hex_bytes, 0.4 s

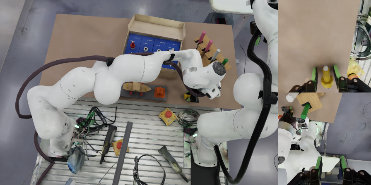R 541 771 554, 8 87 -48, 98 2 20, 41. L 306 1148 440, -16 99 1, -1 1 -100, 34. Camera 1162, 1 93 37, 100 -1 0

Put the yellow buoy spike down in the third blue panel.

8008008008008008008318067FB7FD800800800FFF
